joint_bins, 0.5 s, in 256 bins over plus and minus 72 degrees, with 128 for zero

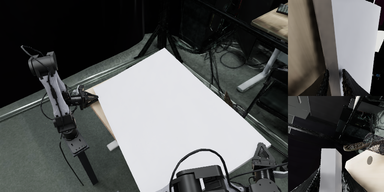R joints -34 133 82 75 -74 96, 518 -382 243, 76 65 10, 26 -16 -95, 23. L joints 73 110 21 11 72 -14, 215 373 35, 93 -22 -29, 29 -5 96, 21. Camera -49 -412 953, 40 52 -75, 79 -61 0

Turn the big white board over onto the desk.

128 126 128 127 128 128 0 129 128 129 124 128 132 55
